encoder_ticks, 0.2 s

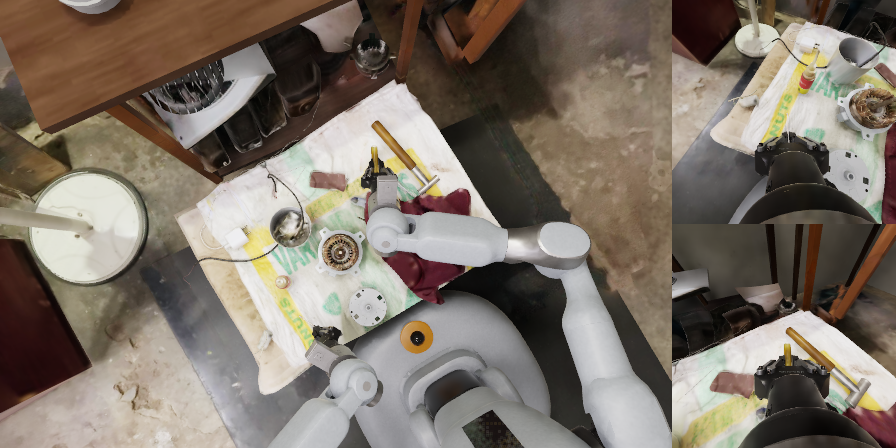R joints -1 69 -52 73 114 0 77, 689 -147 34, 60 -31 -74, -49 -87 -3, 14. L joints -35 -38 100 -127 -149 -21 -66, 384 221 31, 35 15 -92, 42 -91 1, 4. Camera 541 62 1244, 4 -2 -100, -51 -86 0
2034,2838,1458,2874,3344,2043,2927,14,1645,1614,3185,600,348,1808,1296,4

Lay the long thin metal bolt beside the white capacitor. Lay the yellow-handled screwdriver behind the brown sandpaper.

2035,2838,1459,2874,3345,2042,2928,0,1646,1614,3183,598,349,1809,1295,0
